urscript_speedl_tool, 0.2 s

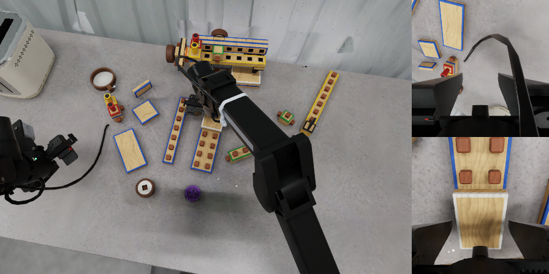R 30 725 362, 7 97 24, -97 1 24, 81. L -319 578 173, 5 91 40, -80 28 -54, 50. Camera 757, 0 93 37, 100 0 0

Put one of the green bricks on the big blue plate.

speedl(in_tool([0.016, -0.021, -0.111, 0.00, 0.06, -0.12]), a=5) # right
rq_move(29) # right
speedl(in_tool([0.000, 0.000, 0.000, 0.00, 0.00, 0.00]), a=5) # left
rq_move(116) # left
